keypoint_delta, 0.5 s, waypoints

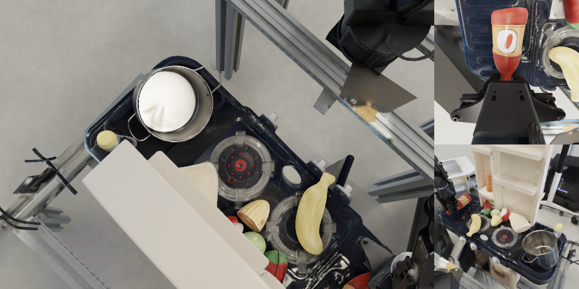R 197 704 -47, -1 100 -3, -72 2 70, 15. Camera 751, 0 99 14, 100 0 0

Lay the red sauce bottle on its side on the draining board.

R500524501512500493488499516
